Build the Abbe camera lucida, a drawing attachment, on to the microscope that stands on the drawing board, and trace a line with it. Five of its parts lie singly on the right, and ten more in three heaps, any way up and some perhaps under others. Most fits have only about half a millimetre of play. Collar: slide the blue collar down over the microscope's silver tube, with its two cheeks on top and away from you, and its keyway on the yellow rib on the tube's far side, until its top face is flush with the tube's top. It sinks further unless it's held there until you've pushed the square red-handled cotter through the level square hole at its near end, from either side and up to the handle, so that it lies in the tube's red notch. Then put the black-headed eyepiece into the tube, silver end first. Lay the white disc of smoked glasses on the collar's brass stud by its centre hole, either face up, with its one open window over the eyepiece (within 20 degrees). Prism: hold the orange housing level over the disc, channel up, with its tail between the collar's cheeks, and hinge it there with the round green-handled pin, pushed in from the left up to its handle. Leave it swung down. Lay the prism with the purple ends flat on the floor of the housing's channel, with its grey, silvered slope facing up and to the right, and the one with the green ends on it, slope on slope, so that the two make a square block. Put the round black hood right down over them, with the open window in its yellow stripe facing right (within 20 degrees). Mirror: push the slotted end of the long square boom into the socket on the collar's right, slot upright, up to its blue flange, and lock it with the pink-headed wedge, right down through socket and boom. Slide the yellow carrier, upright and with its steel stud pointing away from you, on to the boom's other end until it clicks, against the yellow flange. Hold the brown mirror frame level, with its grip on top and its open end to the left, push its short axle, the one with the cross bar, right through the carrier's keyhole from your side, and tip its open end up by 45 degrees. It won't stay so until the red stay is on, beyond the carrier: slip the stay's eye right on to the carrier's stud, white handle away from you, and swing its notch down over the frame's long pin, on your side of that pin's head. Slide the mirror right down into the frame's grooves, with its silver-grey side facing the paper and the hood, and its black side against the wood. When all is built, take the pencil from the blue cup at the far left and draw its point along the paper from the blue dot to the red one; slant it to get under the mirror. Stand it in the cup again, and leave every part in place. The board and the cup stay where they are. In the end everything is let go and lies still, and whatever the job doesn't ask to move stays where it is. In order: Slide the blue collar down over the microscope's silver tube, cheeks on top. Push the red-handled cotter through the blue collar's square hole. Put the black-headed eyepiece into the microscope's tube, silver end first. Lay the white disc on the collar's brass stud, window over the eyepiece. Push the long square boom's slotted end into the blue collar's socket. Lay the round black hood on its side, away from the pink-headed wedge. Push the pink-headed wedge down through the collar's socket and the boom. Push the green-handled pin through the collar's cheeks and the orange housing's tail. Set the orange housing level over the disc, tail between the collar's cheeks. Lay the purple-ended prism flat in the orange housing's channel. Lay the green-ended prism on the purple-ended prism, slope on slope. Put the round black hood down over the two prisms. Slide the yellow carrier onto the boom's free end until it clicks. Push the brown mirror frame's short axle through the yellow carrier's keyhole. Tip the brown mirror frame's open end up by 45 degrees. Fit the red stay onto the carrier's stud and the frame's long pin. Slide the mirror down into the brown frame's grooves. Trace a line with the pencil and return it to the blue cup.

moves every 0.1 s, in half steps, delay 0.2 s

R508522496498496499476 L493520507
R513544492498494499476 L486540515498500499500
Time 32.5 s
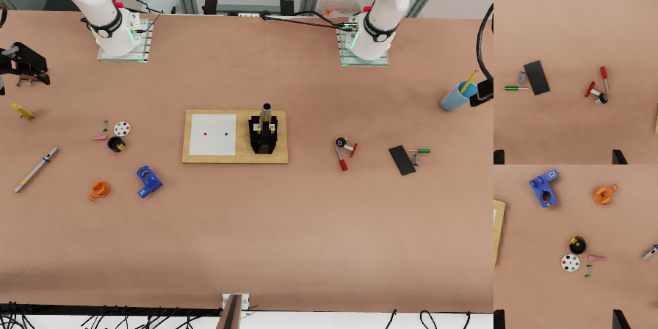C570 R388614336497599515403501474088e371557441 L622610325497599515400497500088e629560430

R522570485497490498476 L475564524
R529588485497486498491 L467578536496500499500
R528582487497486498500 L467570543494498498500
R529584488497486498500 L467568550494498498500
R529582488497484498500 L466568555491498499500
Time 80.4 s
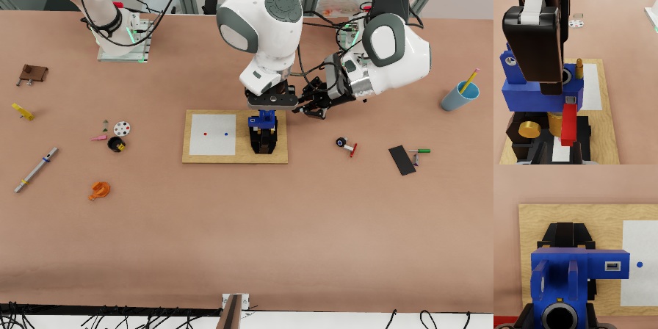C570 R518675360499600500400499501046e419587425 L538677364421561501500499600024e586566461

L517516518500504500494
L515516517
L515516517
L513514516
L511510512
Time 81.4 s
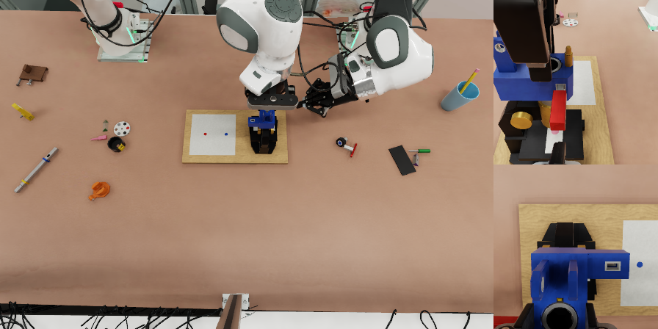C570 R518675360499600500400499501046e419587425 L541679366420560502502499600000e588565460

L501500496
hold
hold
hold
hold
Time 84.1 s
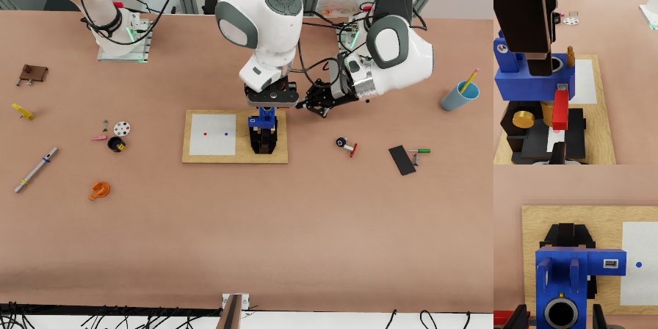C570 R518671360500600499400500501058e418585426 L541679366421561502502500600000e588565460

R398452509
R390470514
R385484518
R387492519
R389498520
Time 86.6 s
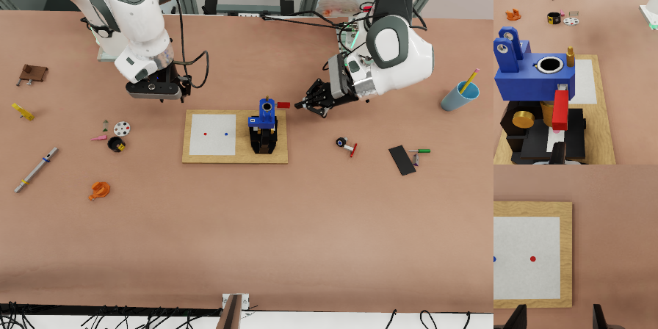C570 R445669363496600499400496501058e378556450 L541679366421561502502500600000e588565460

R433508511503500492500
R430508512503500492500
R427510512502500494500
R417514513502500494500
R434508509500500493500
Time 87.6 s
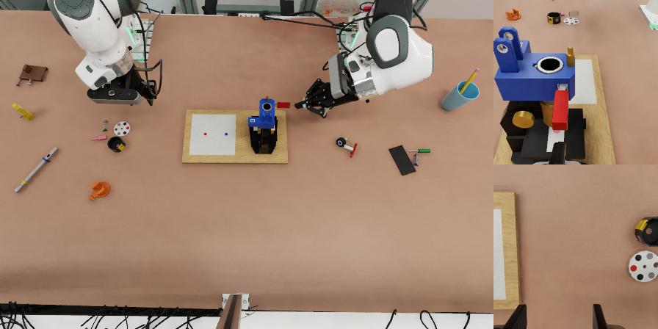C570 R418677366498600501400498501058e369554457 L541679366421561502502500600000e588565460

R422514506
R411520504
R428512503
R427516505
R425520505
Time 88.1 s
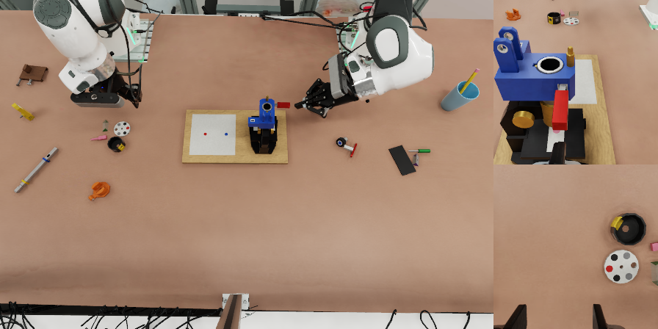C570 R405683367498600501400498502058e366554459 L541679366421561502502500600000e588565460

R416526504
R430518504
R433520504
R438518503
R440520501
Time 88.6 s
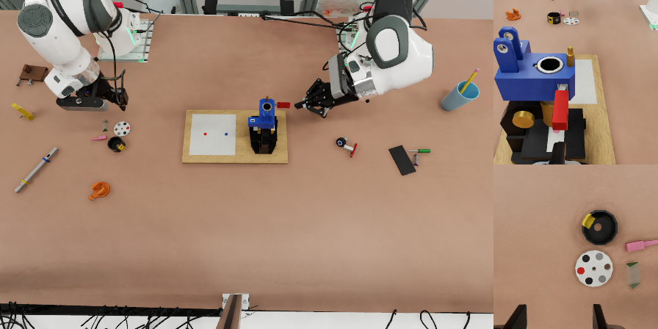C570 R392689368499600501400499502058e364554460 L541679366421561502502500600000e588565460

R442518500
R454514496
R462512496
R467510495
R468512494
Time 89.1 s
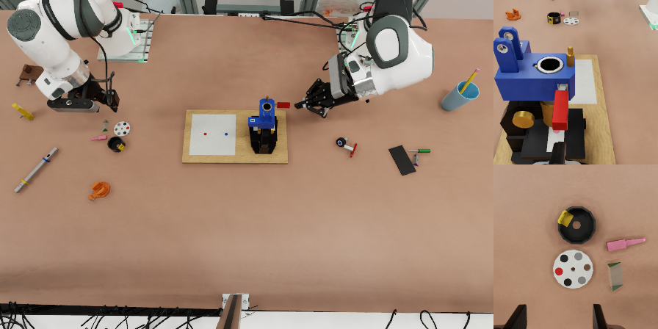C570 R384693369499600501400499502058e363554459 L541679366421561502502500600000e588565460

R468512494
R469512492
R469512492
R469512492
R472510491
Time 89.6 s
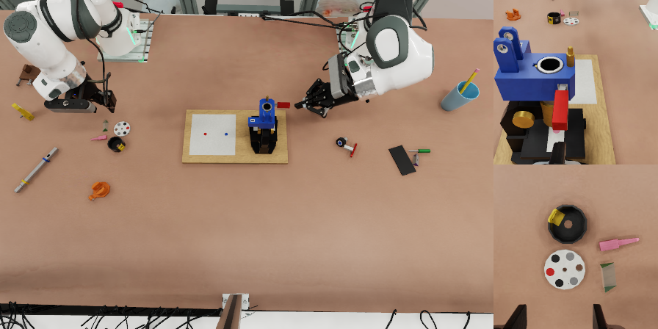C570 R380695369500600500400500501058e362554459 L541679366421561502502500600000e588565460

R477508492
R481504492
R484502492
R484500492
R484500492
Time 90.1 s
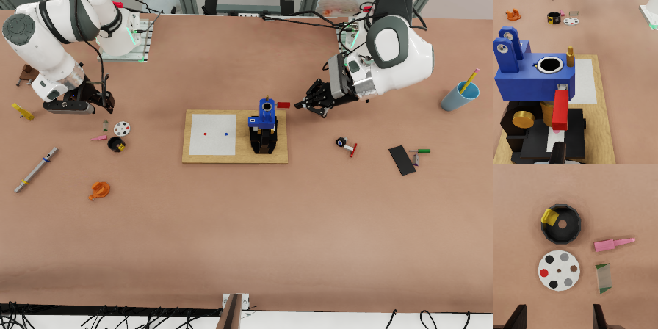C570 R379696370500600500400500501058e362554458 L541679366421561502502500600000e588565460

R486500493
R490500493
R496500495
R501500496
hold
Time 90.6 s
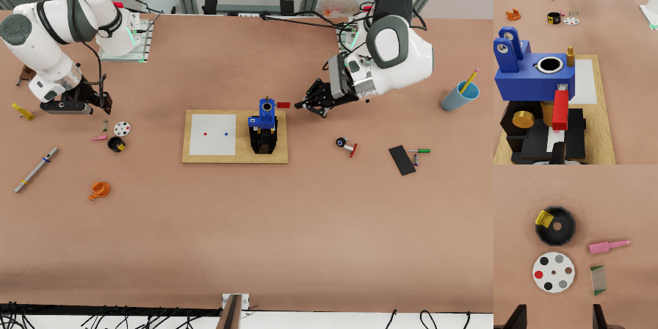C570 R377697369499600500400499501058e362554458 L541679366421561502502500600000e588565460

hold
hold
hold
hold
hold
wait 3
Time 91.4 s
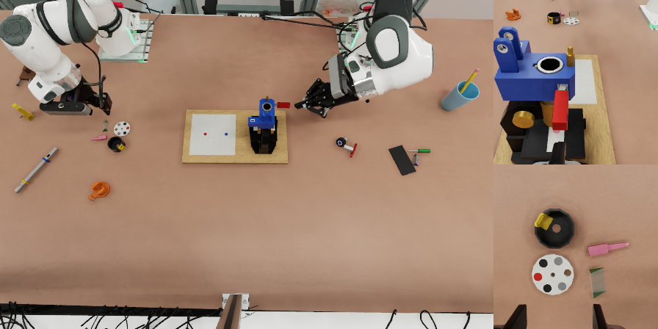C570 R376697368499600500400499501058e363554457 L541679366421561502502500600000e588565460

R506508502500508500522 L498500499
R509514501500516500522 L496500499
R512528500500530500521 L490500501
R517538499500540500510 L486500500
R519548500501548498500 L483500501
R521554502501552498500 L481502500
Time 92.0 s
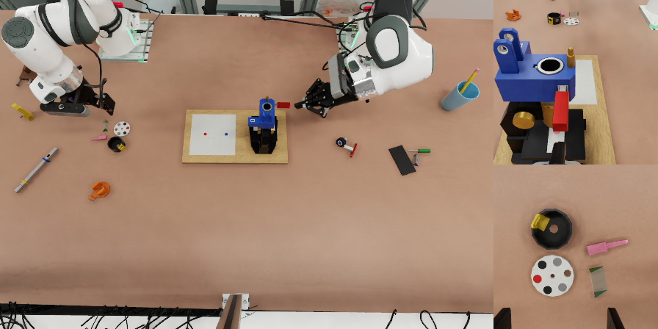C570 R377698368499600500400499508080e364554455 L541679366421561502502499600000e588565460

R521556502499556497500 L481502500
R519554500499556497500 L481502500
R516540501501542496500 L484502499
R513536502501538496500 L485502497
R514530500501538496500 L485502497
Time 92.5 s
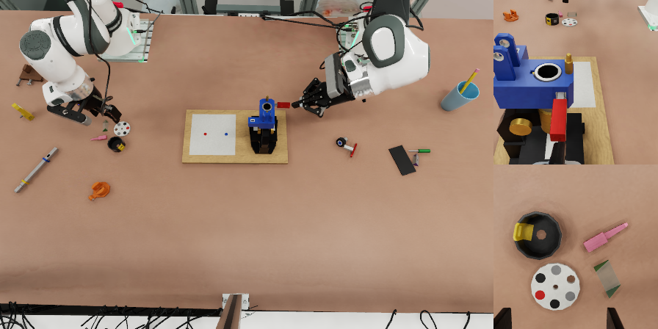C570 R379707368497600500407497536079e368556447 L538678366421561503503499600000e587565460

R516526498498536496500 L486502496
R516524498498532496500 L486502496
R514522500498530496500 L485502497
R513520502499528497500 L483502496
R512514500499522497500 L481502497
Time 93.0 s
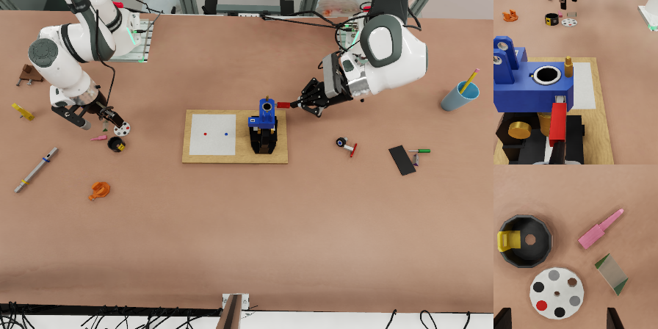C570 R379713368498600501415498552079e370557441 L537679366421561503503499600000e587565460

R513508499499516497500 L478500497
R513502499498512496500 L478500497
R513500499498510496500 L478500497
R513500502498508496500 L481500497
R513500502501508496500 L485502497
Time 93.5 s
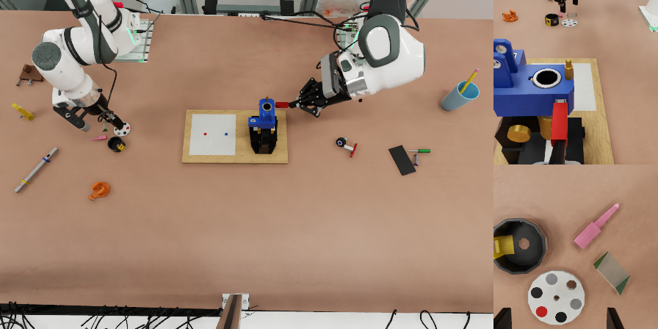C570 R379715368497600501418497558079e372558439 L536679366421561503503499600000e587566461

R512500503499506497500 L487502498
R508500503 L488502497
L488502497
L489502498
L491500499
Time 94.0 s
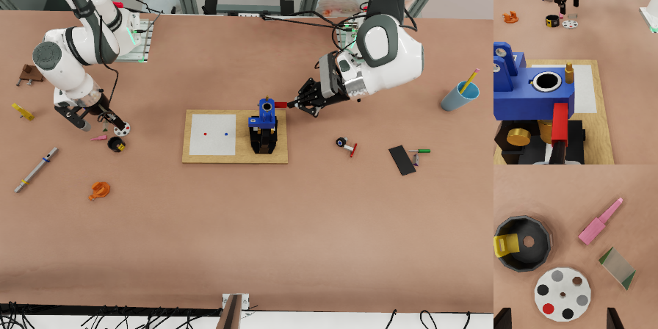C570 R381715368499600501420499560079e372558439 L535679366421561502502499600000e587566461

L493500500
R498500503 L492498502
R498502503 L492498502
R498502503 L492496502
L493496503
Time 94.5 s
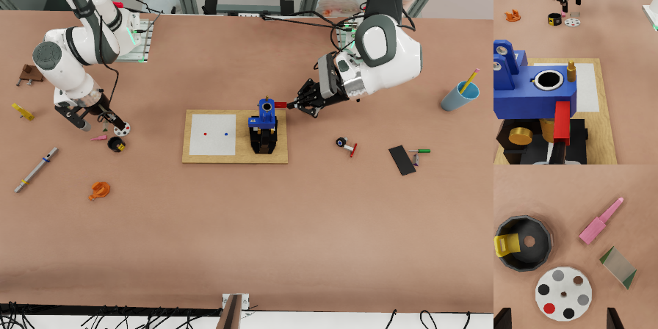C570 R381715368499600500420499561079e372558439 L535679366421562501502500600000e586566461

L493496503
L493496503
L493496503
L493496503
R498508499 L499496502501498503500
R500516500 L505496503
R500530500 L518494505
R502540501 L533490505
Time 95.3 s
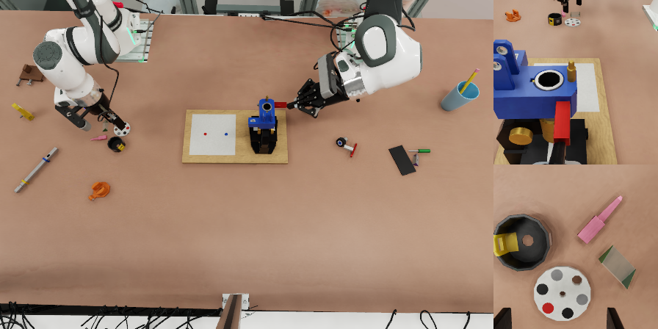C570 R381715368499600500421499561079e372558438 L535679366421562501501500600000e586566461

R503544499 L552482505504498501500
R501544498 L569478507508498498500
R501540496 L581490508517502492540
R500538493 L587502509524506485540
R499532490 L582518503533510479540
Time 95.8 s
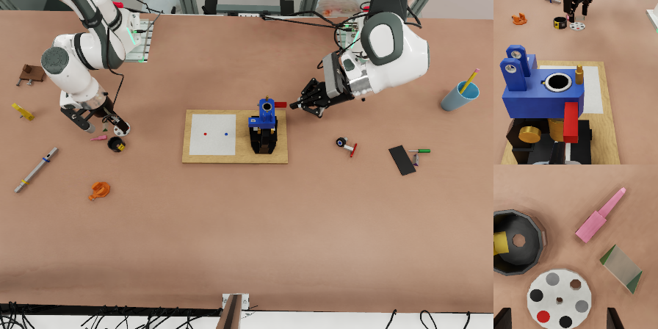C570 R381722369499600500422499562079e375561433 L538676364421561500499499600001e586566461

R499528487 L575524492540512476535
R497518486 L568530480542512473522
R497510486 L564530475541510470508
R499504487 L563528474539510466500
R499500487 L564530475537508462500
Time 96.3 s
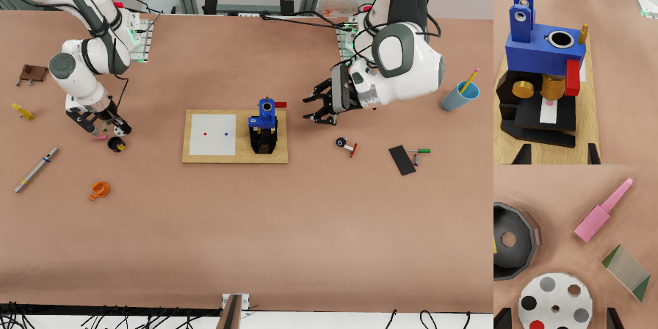C570 R381727370498600500421499562079e377563427 L548681363431570517502478598051e585567452

R499500490 L566536476534508455500
R499502494 L569542476533508450500
L571542475530508448500
L572538471526508445500
R502500504 L576532468523506443500
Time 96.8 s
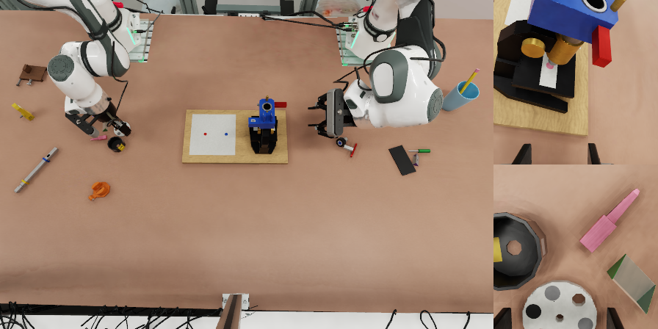C570 R381727368499600500420499561079e377564426 L553687360447577536497456590051e579575439

L574526467520504444500
L574522467517504444500
L575518466516502443500
L575516466511502443500
L575512466510502442500
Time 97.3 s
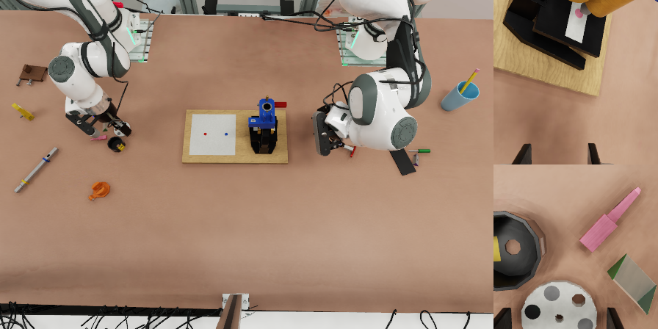C570 R381728368499600500420499560079e377564426 L560696357473584548481447582051e570589432

L575510466505502441500
L575506466502502442500
L575504466498500441500
L572502466498500441500
L571500468494500441500
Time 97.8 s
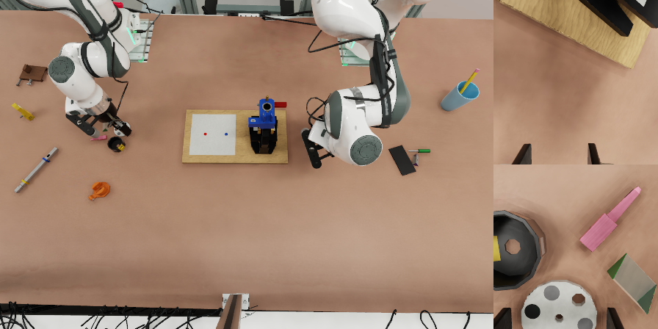C570 R381728368499600501420499560079e377564426 L567704355501585552461452579051e563601428

L571498468491500441500
L570494470488502442500e478552507
L565490474486502445500
L555480474487504458500
L551474474486504462500
